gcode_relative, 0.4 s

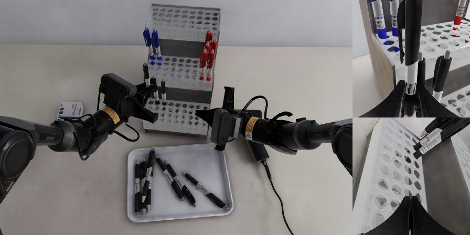R 423 -33 75, 45 81 -38, 74 -11 66, 0. L 458 111 132, 82 -51 -26, -53 -85 0, 10. Camera 12 5 718, 52 4 -85, 4 -100 -2

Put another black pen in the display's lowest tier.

T1 G91 G1 X0.0 Y0.0 Z0.0 A0.0 B-0.2 C0.0 S0.0
T2 G91 G1 X-0.1 Y1.0 Z-18.4 A0.0 B0.0 C0.0 S0.0
